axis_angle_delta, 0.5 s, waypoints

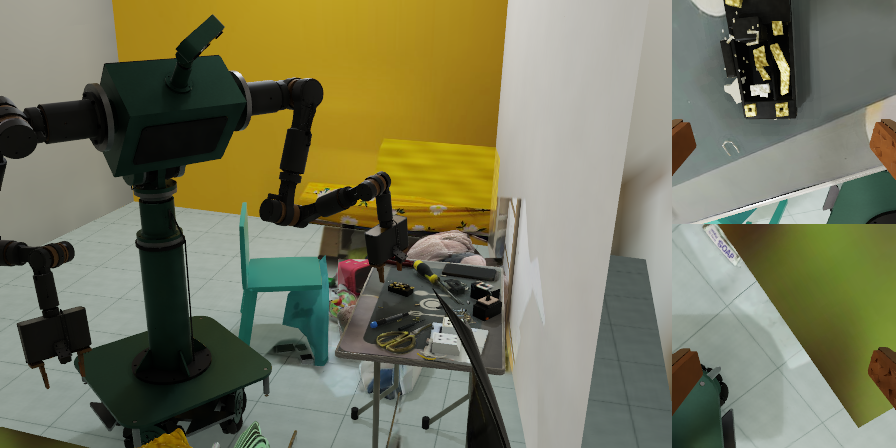R 363 -413 -15, 25 -1 -97, -1 -100 1, 72. L 520 458 61, 3 13 -99, 16 -98 -13, 72. Base. Head 36 58. Camera 1787 -746 843, -74 58 -34, 62 78 0

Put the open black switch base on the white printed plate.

right position: 0.0 0.0 0.0; rotation: -0.23 -0.78 0.58 0.1
left position: 1.8 1.1 0.7; rotation: -0.87 0.16 0.46 8.9; gripper: 7.1
base: 0.0 0.0 0.0
head: -0.2 -0.1
